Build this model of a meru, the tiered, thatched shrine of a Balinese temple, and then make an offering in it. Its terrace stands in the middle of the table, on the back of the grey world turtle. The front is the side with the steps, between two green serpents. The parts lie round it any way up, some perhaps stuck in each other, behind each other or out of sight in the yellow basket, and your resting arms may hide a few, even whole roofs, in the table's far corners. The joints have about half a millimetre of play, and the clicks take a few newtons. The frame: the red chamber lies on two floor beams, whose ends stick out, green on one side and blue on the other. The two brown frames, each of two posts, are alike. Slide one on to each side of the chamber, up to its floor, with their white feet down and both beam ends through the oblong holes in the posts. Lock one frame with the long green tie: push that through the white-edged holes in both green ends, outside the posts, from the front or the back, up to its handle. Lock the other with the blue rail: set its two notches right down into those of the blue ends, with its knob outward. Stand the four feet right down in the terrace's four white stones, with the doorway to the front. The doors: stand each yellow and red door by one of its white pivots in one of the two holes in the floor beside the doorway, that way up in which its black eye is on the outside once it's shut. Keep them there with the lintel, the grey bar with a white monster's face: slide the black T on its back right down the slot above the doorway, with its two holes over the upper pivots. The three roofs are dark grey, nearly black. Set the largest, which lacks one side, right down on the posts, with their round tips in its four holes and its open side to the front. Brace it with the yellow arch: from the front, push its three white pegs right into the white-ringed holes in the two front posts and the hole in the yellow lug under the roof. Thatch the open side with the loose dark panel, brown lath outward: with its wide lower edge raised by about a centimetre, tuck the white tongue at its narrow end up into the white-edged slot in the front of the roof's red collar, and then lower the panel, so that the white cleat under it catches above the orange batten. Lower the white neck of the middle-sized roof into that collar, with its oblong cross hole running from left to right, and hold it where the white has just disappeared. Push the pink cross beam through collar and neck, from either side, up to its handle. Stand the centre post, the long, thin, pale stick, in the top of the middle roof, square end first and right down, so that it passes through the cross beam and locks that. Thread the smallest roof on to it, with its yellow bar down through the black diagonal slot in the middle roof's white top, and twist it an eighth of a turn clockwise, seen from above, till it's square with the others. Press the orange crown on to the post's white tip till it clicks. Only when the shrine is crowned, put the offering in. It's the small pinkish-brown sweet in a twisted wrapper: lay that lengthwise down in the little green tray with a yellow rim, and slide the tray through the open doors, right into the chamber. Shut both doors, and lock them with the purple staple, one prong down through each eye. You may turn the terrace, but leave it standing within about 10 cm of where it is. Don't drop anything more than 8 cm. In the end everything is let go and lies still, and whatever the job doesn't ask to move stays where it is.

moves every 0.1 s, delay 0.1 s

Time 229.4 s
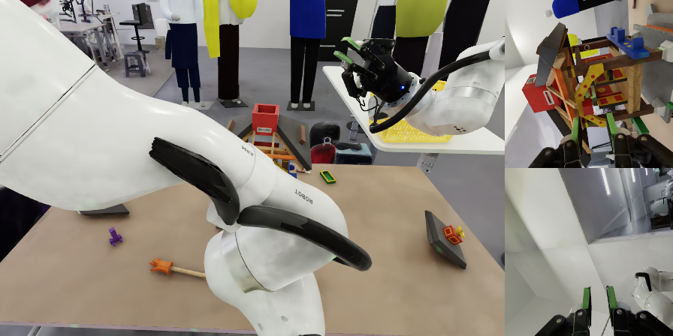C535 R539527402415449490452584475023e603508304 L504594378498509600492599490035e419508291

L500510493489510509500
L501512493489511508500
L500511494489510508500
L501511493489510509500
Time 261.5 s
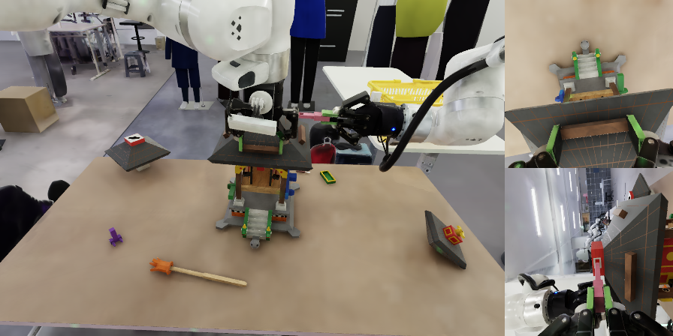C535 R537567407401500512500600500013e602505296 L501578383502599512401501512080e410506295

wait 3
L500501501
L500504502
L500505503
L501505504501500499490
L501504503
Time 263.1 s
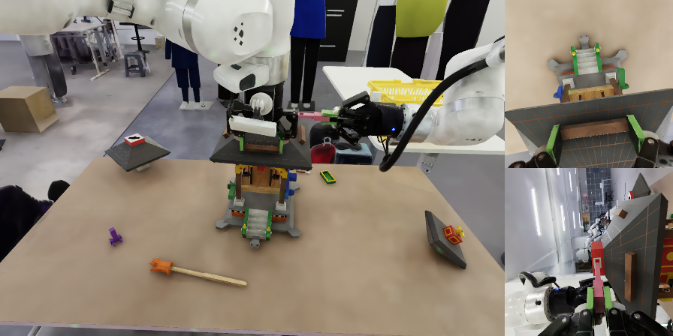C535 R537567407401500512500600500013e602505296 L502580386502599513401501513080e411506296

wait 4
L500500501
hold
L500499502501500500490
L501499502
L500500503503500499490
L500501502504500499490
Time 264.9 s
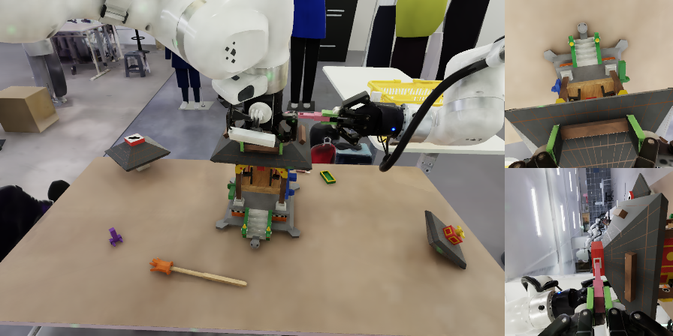C535 R537567407401500512500600500013e602505296 L502581388504597524401501513080e408506294

hold
hold
hold
hold
hold
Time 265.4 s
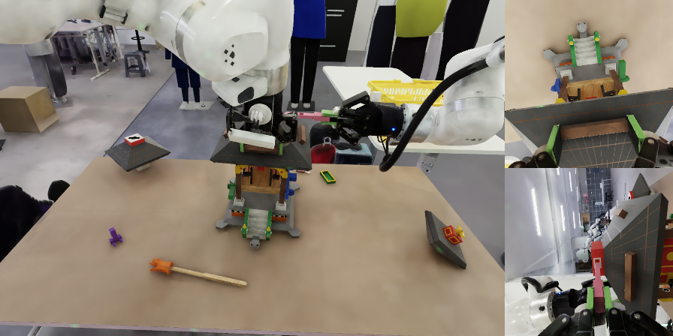C535 R537567407401500512500600500013e602505296 L502581388504597524401501513080e408506293

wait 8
L500501501
L500500501
L500500501500500500514
L500500501500500500508
L500500501500500500508
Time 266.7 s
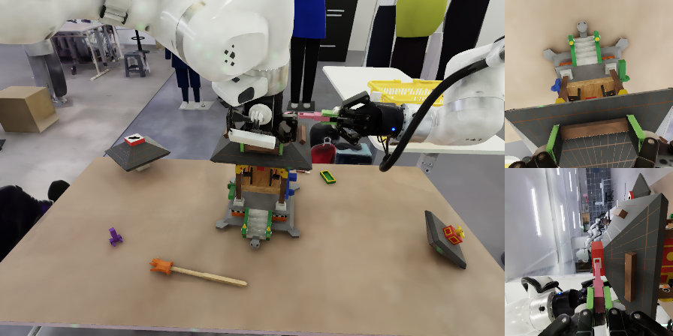C535 R537567407401500512500600500013e602505296 L502581388504597525401501513084e408506294

hold
L500498497
L499498498
L499499498
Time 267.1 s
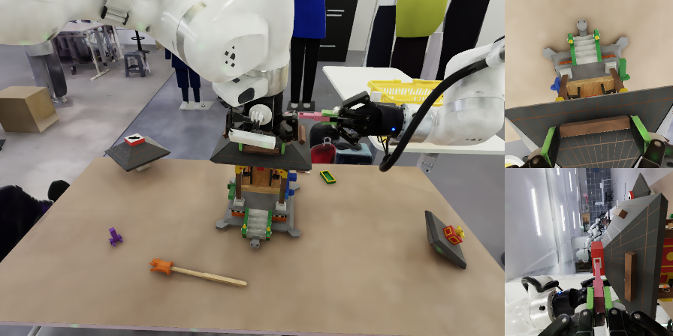C535 R537567407401500512500600500013e602505296 L502581388504597525401501513088e408506294

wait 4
L500498499
L500496499
L500490498
L500486497
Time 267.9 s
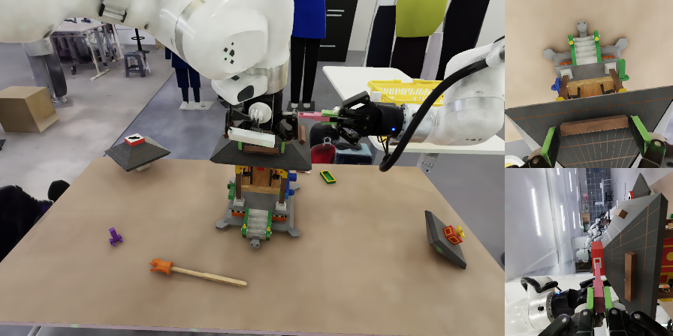C535 R537567407401500512500600500013e602505296 L502579388504597524401501513088e407505293

L500481495
L499480495
L499484496
L499490498
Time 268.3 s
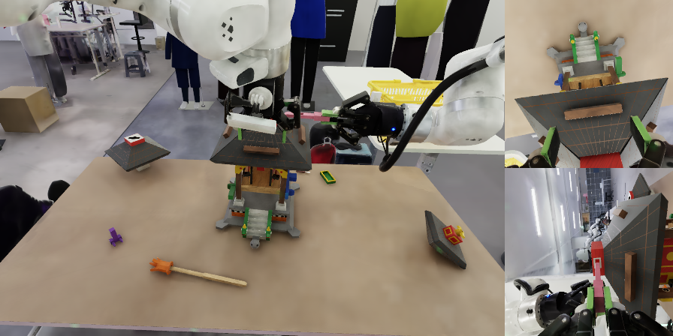C535 R537567407401500512500600500013e602505296 L502572386504597524401501513088e406505292

L500497499
hold
hold
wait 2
L497495503500499500480
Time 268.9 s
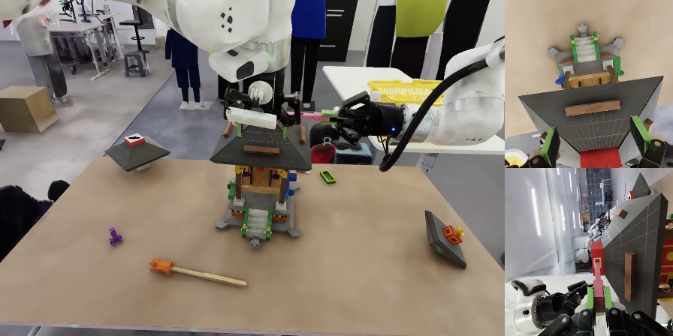C535 R537567407401500512500600500013e602505296 L502571385504597524401501513088e406505292

L493491505500498500480
L484481512501496501483
L478475516502494501493
L471471521502492501500
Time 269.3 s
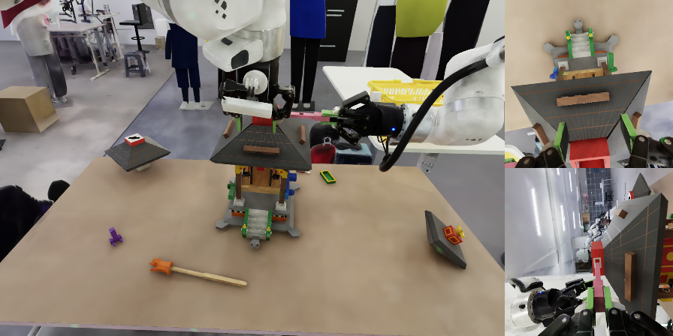C535 R537567407401500512500600500013e602505296 L497565388503597525400501509068e405505292

L467472523502492501500
L468479523503492501500
L472484520503493501500
L475487518502494501500
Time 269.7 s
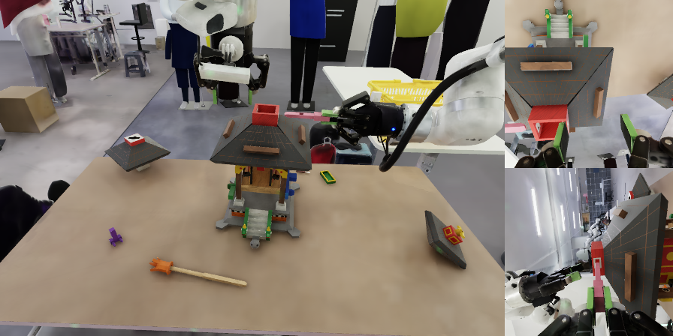C535 R537567407401500512500600500013e602505296 L483554398498596529400499495068e402505292

L473488520502493502500
L472489521502493502500
L476492519502493501500
L475494520502493501500
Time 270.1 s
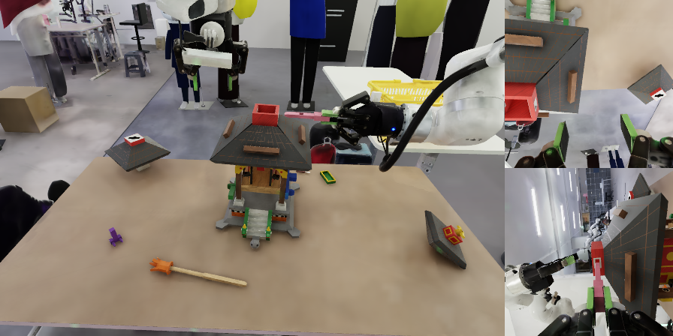C535 R537567407401500512500600500013e602505296 L472550406494595531401498485068e401505293

L472496520502493501500
L474498519502494501500
L475501520502494501500
L474503521503493501500
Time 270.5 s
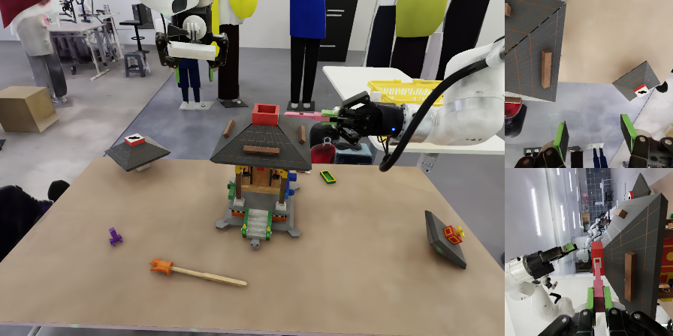C535 R537567407401500512500600500013e602505296 L460549413489594532403497475068e400505293

L475504521503493501500
L475507520503494501500
L475510520502493501500
L475511520502493501500
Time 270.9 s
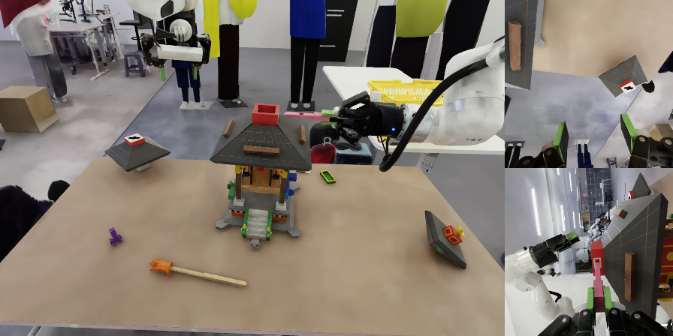C535 R537567407401500512500600500013e602505296 L449552422484593534406497465068e400505295

L476512520503494501500
L475514519503494501500
L475518519502494500500
L476519519502494500500
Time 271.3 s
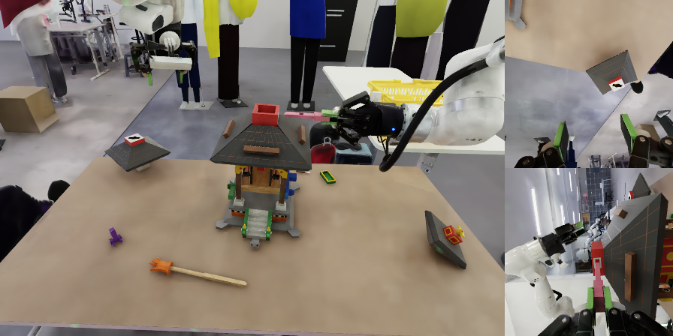C535 R537567407401500512500600500013e602505296 L438558429480592535410497456068e401506297

L478519519503494501500
L479518517502494501500
L480519516502495501500
L480520516502495500500
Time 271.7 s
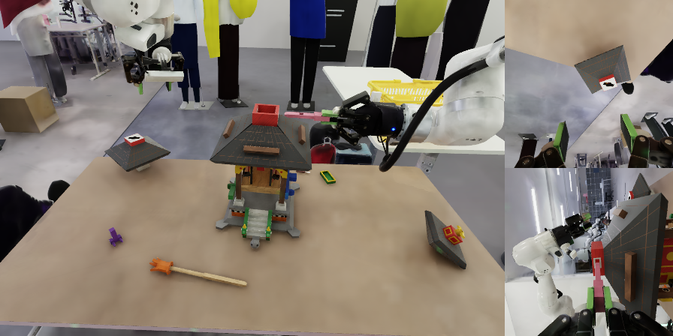C535 R537567407401500512500600500013e602505296 L429565436476590535414497448068e402506300

L481520515502495500500
L481521515502495501500
L482523515502495501500
L481525516502495501500
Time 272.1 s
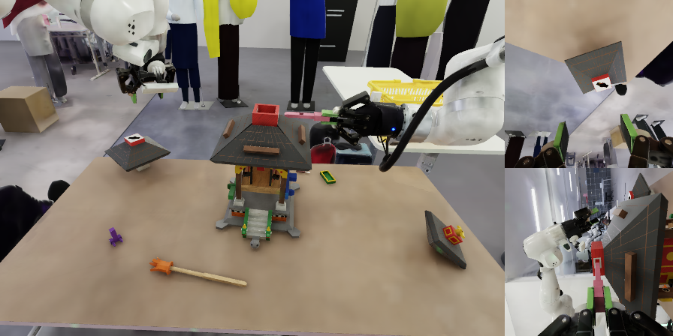C535 R537567407401500512500600500013e602505296 L421574441472589535419498442068e404507303

L481525516502496501500
L482524515502496500500
L481526515502495500500
L488517510502497500500
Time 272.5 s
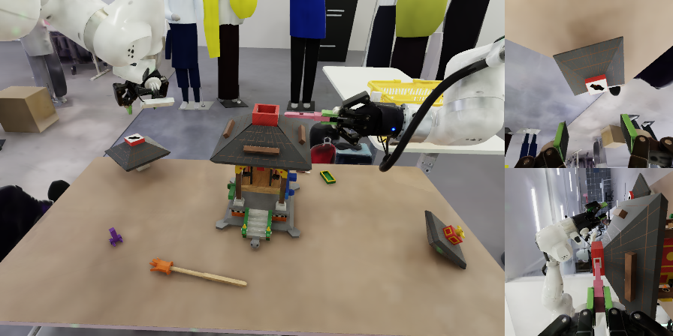C535 R537567407401500512500600500013e602505296 L412585447469588535423499436068e407509308

L491517509501497500500
L488521510501496500500
L481528514502496501500
L490519511
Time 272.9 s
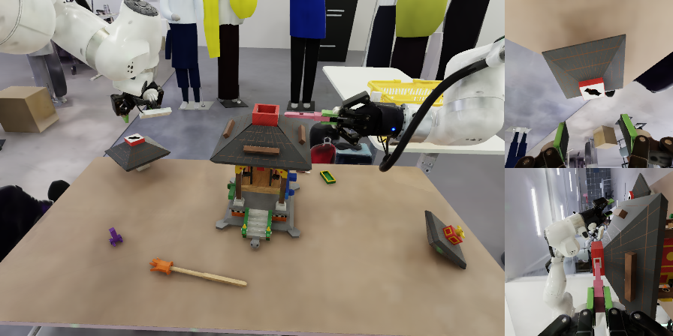C535 R537567407401500512500600500013e602505296 L407594451466588535427499432068e409511312

L494513506501498500500
L492512505
L491516507500498500500
L494513507
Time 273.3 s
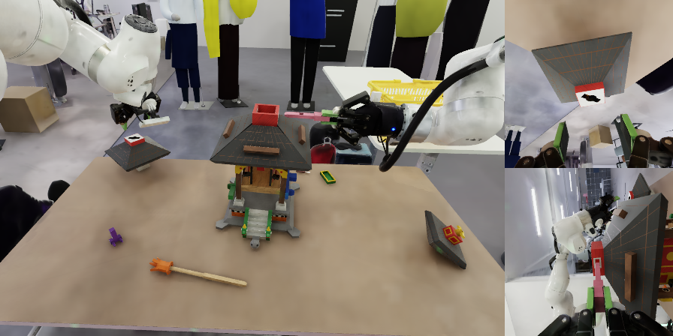C535 R537567407401500512500600500013e602505296 L404600453465587535429500430068e411513315

L496509505501499500500
L496507505
L497507504501499500500
L497506503
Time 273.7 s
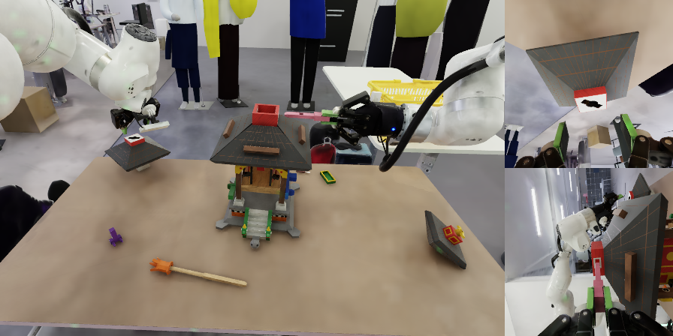C535 R537567407401500512500600500013e602505296 L402603455465587535430500429068e412514318

L497506503
L497507503500499500500
L497506503
L499502503
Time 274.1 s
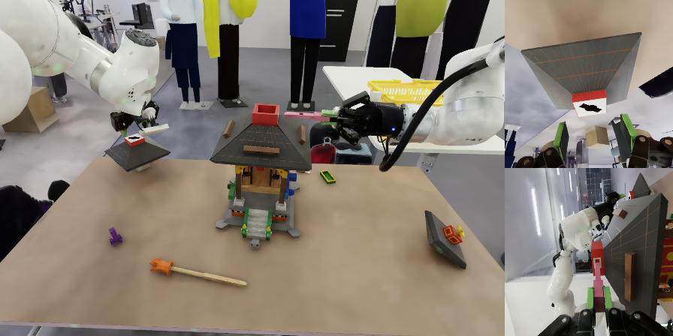C535 R537567407401500512500600500013e602505296 L401606455464587534431500428068e413515319

hold
hold
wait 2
L498504503
L497508504
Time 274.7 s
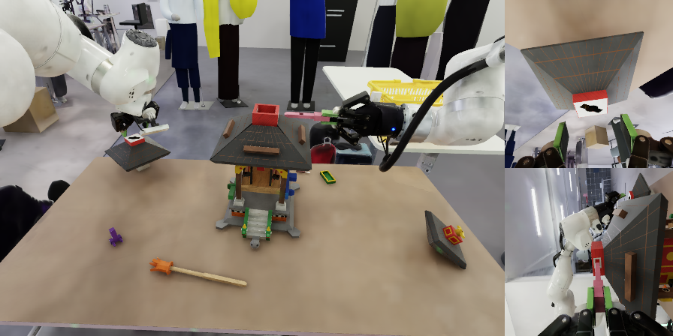C535 R537567407401500512500600500013e602505296 L401606456464587534431500428068e413516320

L495512506501500500500
L495512506
L496510505
L497508503
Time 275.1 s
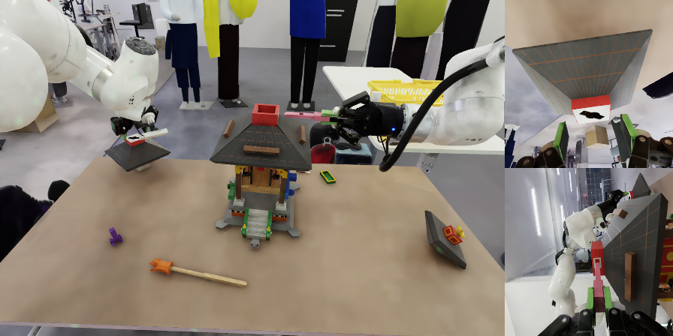C535 R537567407401500512500600500013e602505296 L398611458464587535431500428068e414517322

L499506503
L498506503
L498506503
L498505503
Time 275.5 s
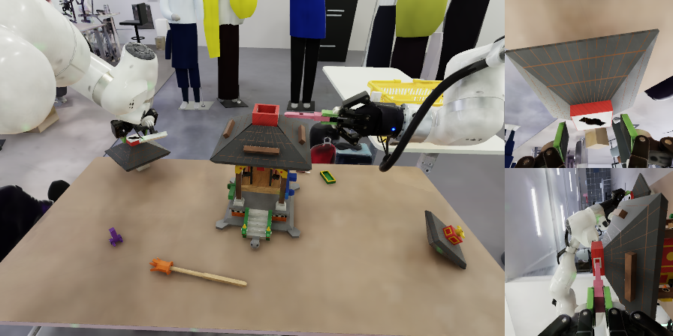C535 R537567407401500512500600500013e602505296 L397613459464587535431500428068e414518324

L499504502
L500504502
L500502501
hold
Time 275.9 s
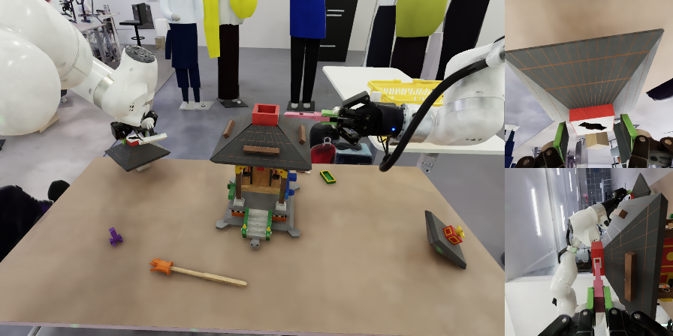C535 R537567407401500512500600500013e602505296 L397615460464587535431500428068e415519325

L500499500500501500460
L501500500500501500460
L501500500500500500460
L500500499500500500460
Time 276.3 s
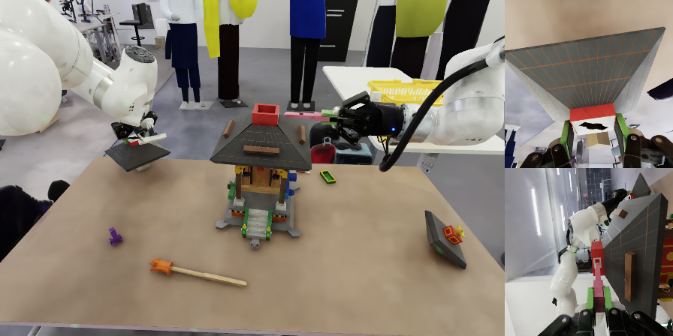C535 R537567407401500512500600500013e602505296 L397615460464587535430500428049e415519325

L500500499500500500460
L500500499500500500460
L500500499500500500460
hold
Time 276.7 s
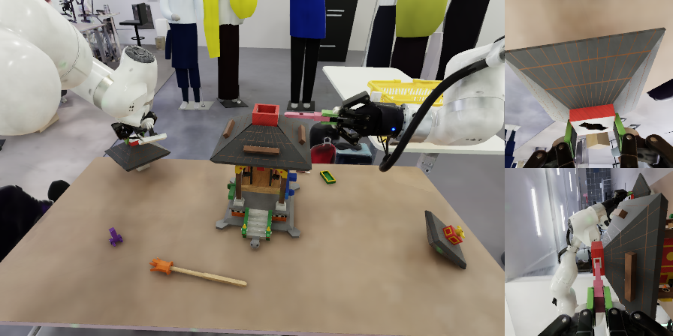C535 R537567407401500512500600500013e602505296 L397615460464587535430501428049e414519325

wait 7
L500497500
L500495500
L500488501
L501483501
L505476499500501500490
L509473497500502500490
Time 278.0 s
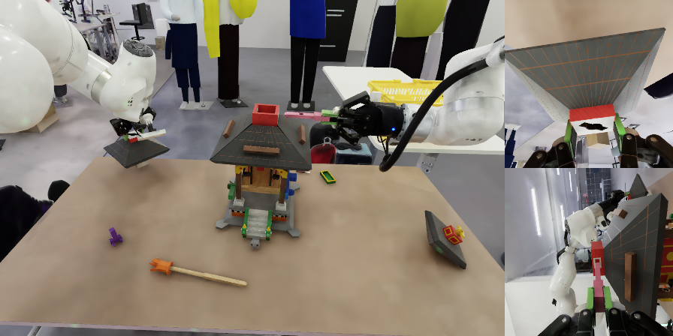C535 R537567407401500512500600500013e602505296 L398609459465587535430501429049e413517322

L517464493500504500490
L523459490500506501490
L530457486500507500490
L531459485500508500490
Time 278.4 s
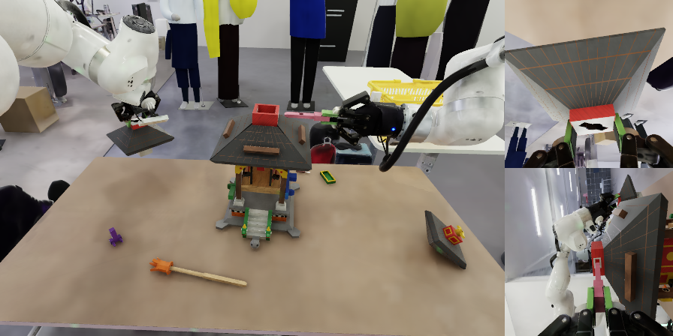C535 R537567407401500512500600500013e602505296 L407593455468586538424501434049e410513315

L529463486500508500490
L527464487500507500490
L528467487500506500490
L529467488500507501490
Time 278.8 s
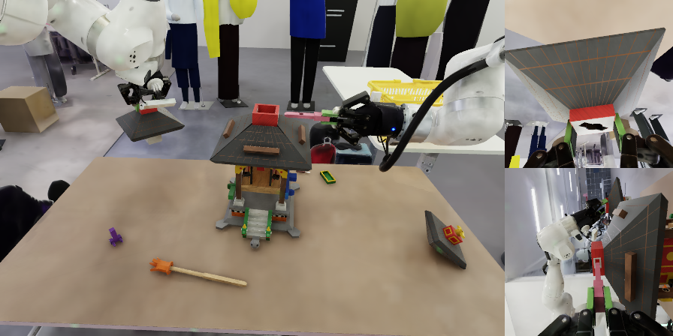C535 R537567407401500512500600500013e602505296 L419578450472587542418501443049e406509307

L530467487500507501490
L530466486500507500490
L531467486500508500490
L532468486500508500490
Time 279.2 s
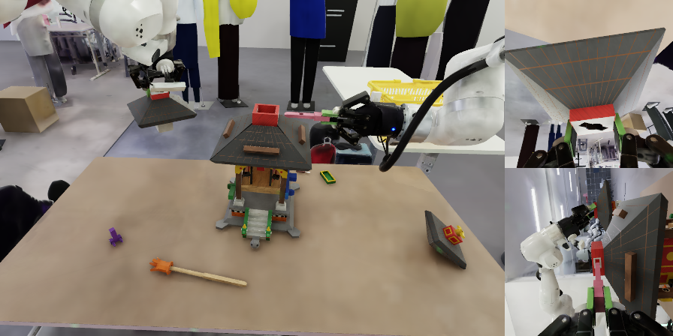C535 R537567407401500512500600500013e602505296 L432565444477586545412501453049e405507302

L533470486500508500490
L533470485499508500490
L535471484499508500490
L537471484499509500490
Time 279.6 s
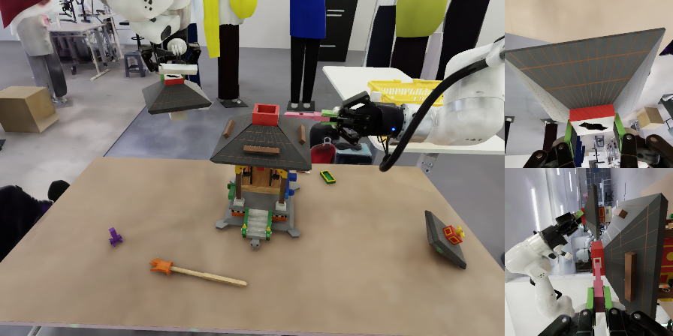C535 R537567407401500512500600500013e602505296 L444554438481586547407500463049e404506299

L535476485500508500490
L530480487500507499490
L527482488500507499490
L530483487499508499490
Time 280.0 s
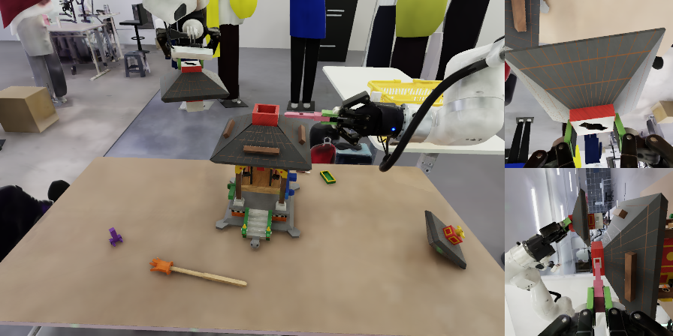C535 R537567407401500512500600500013e602505296 L460544432488586549403501475049e405506298

L531483486499508500490
L529485488500507500490
L529486489500507500490
L531487487499507500490
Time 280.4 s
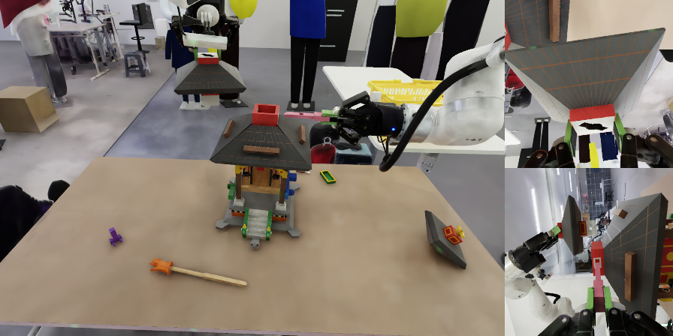C535 R537567407401500512500600500013e602505296 L472538426493586551401500486049e407506297

L526489489499506500490
L526491490500506500490
L528491489500507499490
L527492490500506499490
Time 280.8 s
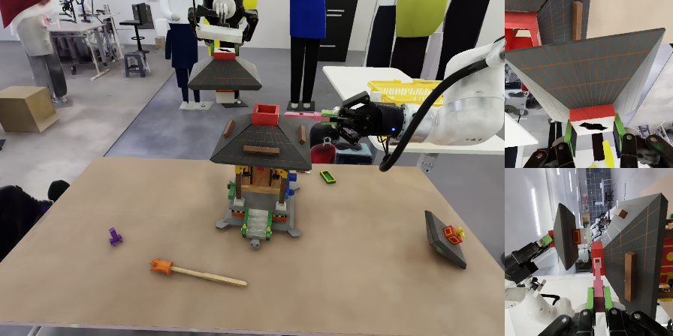C535 R537567407401500512500600500013e602505296 L483534421497586551400500495049e410507297

L527493490499506500490
L527495490499507500490
L530494487500507499490
L517496493500504500490
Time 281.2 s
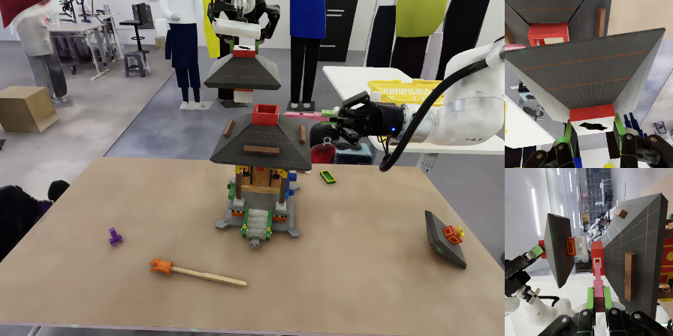C535 R537567407401500512500600500013e602505296 L493533417501586551400500503049e412507298

L512498496500503500490
L513498496500504500490
L518498493500504499490
L514498496500503499490
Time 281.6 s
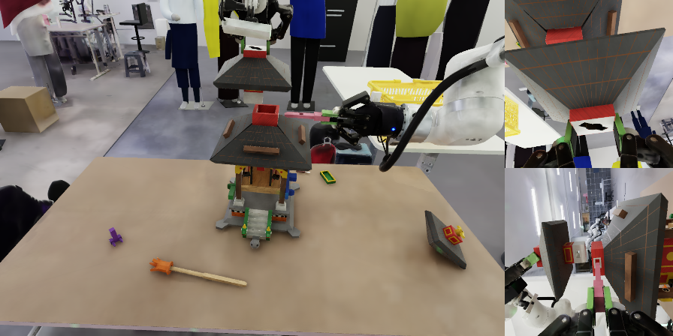C535 R537567407401500512500600500013e602505296 L499532413504586551400500509049e414507298

L511499498
L510499498499502499490
L508499498
L506499499500502500490
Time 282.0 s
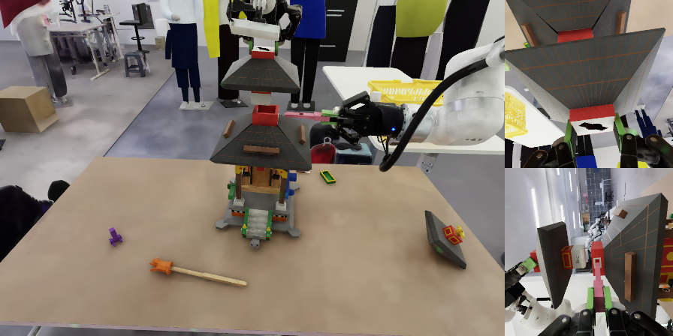C535 R537567407401500512500600500013e602505296 L502532412506586550401500511049e415508298

L507499498
L509500497500502500490
L507499498
L503499500
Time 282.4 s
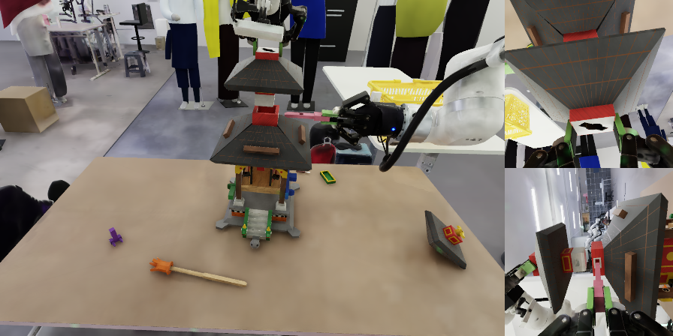C535 R537567407401500512500600500013e602505296 L504533411506586550401500513049e415508298

L502498501
L502499501
L502499501
L502499500
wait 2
